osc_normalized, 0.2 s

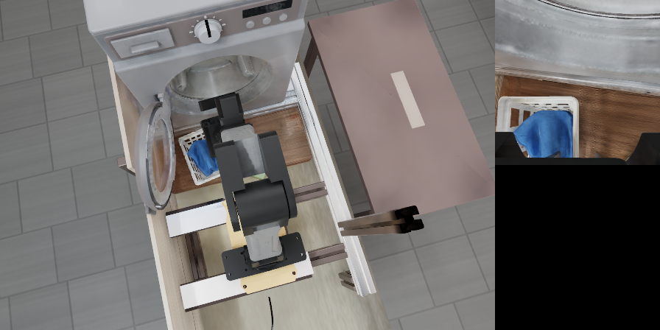R 310 43 49, 40 29 -87, 14 -96 -25, 40. Camera 45 29 933, 22 -6 -97, -25 -97 0

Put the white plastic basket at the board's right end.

[0.000, 0.000, 0.000, 0.000, 0.000, 0.000, -0.01]
